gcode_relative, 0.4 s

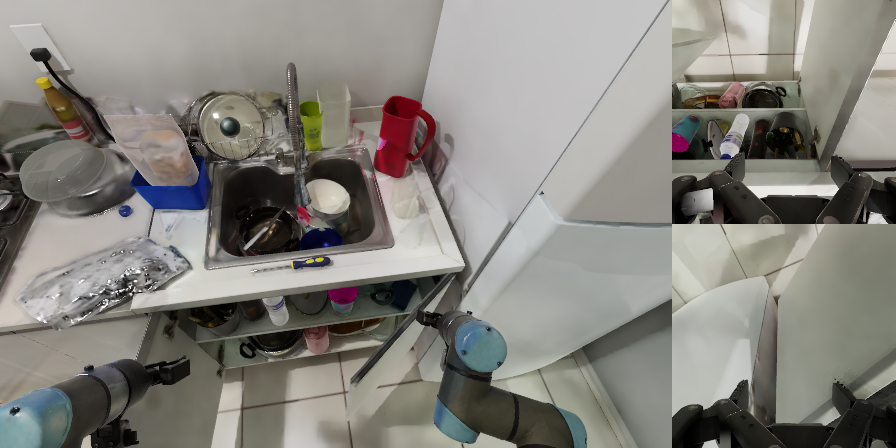R 433 -313 271, 46 -17 -87, 38 92 2, 87. L 376 309 422, 45 -2 -89, 3 100 0, 88. Camera 164 -3 1106, 58 -8 -81, -14 -99 0

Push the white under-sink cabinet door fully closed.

T1 G91 G1 X14.2 Y14.2 Z0.1 A-0.1 B-0.5 C1.6 S87.6
